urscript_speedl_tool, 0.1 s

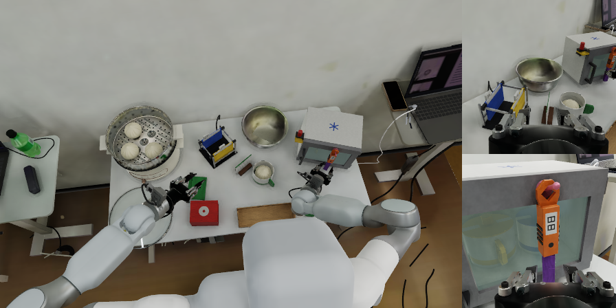R 413 1331 576, 54 44 72, 80 -1 -59, 39. L -149 1120 437, 54 50 68, 78 -1 -62, 41. Camera 1409, -2 90 43, 100 2 0

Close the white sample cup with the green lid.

speedl(in_tool([-0.004, 0.013, -0.141, 0.00, 0.00, 0.00]), a=5) # right
rq_move(143) # right
speedl(in_tool([0.000, 0.000, 0.000, 0.00, 0.00, 0.00]), a=5) # left
rq_move(138) # left
